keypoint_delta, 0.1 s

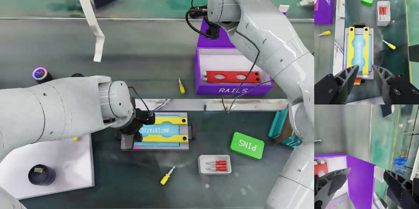R 180 618 569, 1 81 59, 1 -59 81, 79. L -48 723 209, 26 97 0, 0 0 -100, 33. Camera 859, 1 92 38, 100 -1 0

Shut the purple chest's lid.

R500499453500501495499504498 L500500500500500504500500495
